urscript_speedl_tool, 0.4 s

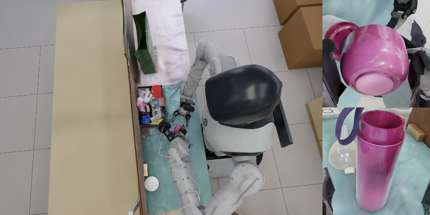R 123 1347 265, -25 -3 -97, -96 -14 25, 95. L 108 1246 208, 11 81 58, 71 -47 53, 67. Camera 1489, 0 96 27, 100 0 0

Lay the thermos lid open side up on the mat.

speedl(in_tool([0.118, 0.032, -0.008, 0.10, 0.24, -0.32]), a=5) # right
rq_move(51) # right
speedl(in_tool([0.014, 0.011, -0.013, -0.38, 0.31, -0.07]), a=5) # left
rq_move(202) # left
